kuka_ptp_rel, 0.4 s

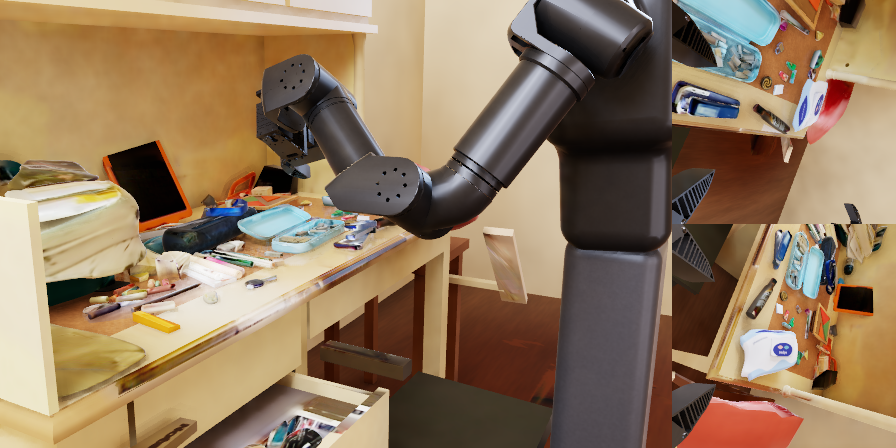R joints 35 -25 -78 -151 -28 70 70, 264 -440 402, 76 31 -57, 38 -92 0, 94. L joints -37 21 -21 -107 0 66 -83, 469 23 337, -1 -87 -50, -94 -16 29, 94. Camera -146 1137 528, 47 -85 -23, -88 -48 0

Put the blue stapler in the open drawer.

L: PTP_REL {A1 -13.48, A2 -2.91, A3 -20.65, A4 3.81, A5 -0.60, A6 3.24, A7 2.92}
